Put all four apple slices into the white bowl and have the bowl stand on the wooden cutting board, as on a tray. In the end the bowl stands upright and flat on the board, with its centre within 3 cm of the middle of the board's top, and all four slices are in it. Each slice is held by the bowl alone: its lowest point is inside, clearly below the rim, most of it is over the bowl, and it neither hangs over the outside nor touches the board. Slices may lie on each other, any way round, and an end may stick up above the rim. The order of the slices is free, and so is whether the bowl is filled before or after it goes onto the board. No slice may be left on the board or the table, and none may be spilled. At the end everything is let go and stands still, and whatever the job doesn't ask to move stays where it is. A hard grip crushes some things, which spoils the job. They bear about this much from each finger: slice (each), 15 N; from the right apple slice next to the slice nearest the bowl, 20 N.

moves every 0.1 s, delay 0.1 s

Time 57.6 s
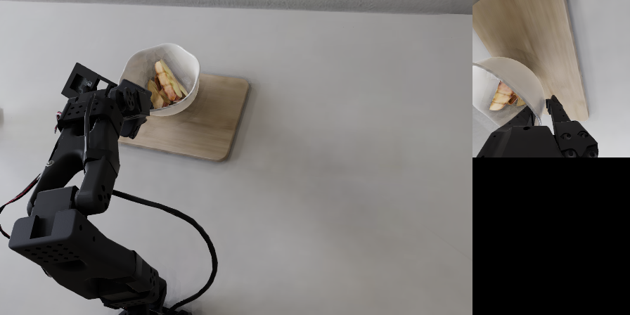C562 R450610327495586550552459575006

R500512496497499499495
R499513496497499499495
R500511495497499499495
R500508495497499499495
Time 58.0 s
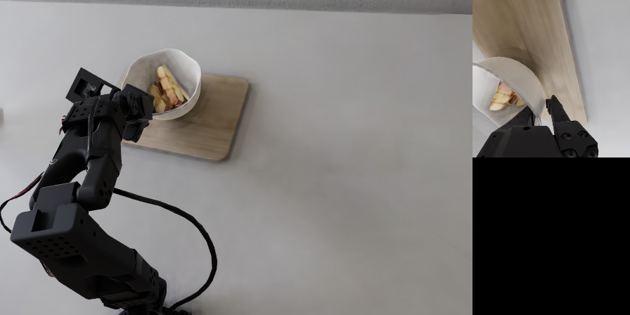C562 R450613327495587550552460575006

R500506496
R500506496
R500505496
R500505496
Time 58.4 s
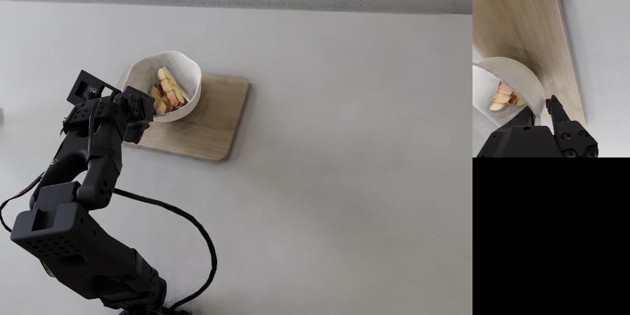C562 R450613327495587549552460576006

R500504497
R500503497
R500503497
R500503498
R500503498
R499502498
hold
R500502499
hold
R500501499500500500515
R500500500500500500515
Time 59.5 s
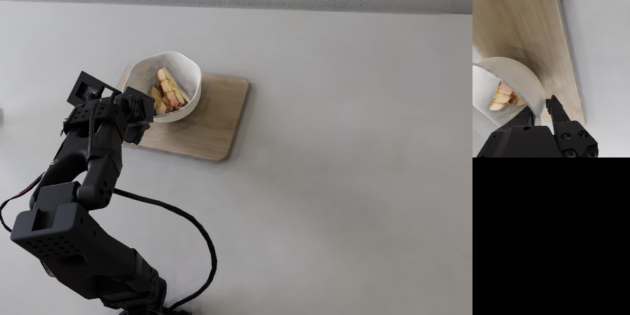C562 R450613326495587549551460576006

R500500500500500500512
hold
hold
hold
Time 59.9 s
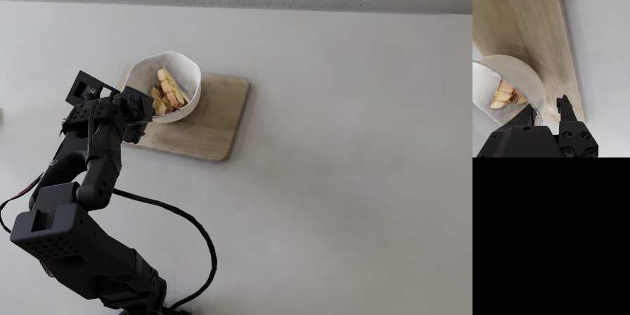C562 R449613327495586550551459576019

hold
R501493496
R502486491
R502480488499501500506
R502479486498501500506
R502472488500501500516
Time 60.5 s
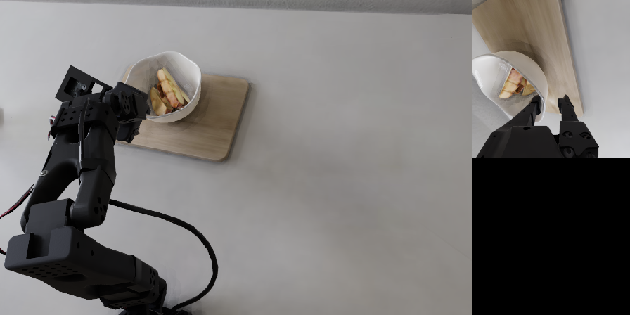C562 R449606324494586551551459576022

R502468490500501500514
R501472494501501500517
R501478498502501500510
R501490499500501500506
